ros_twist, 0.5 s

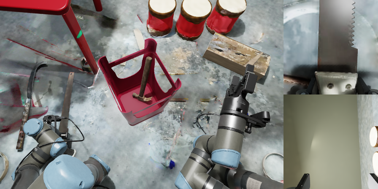R 445 -355 536, 94 -35 6, 6 -2 -100, 88. L 287 460 15, 0 1 -100, 4 -100 -1, 63. Camera 150 -4 1080, 36 0 -93, 0 -100 0

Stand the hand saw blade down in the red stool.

right_twist: {linear: {x: 0.000, y: 0.000, z: 0.000}, angular: {x: 0.00, y: 0.00, z: 0.00}}
right_gripper: {position: 0.088}
left_twist: {linear: {x: 0.000, y: 0.000, z: 0.045}, angular: {x: 0.00, y: 0.00, z: 0.00}}
left_gripper: {position: 0.023}
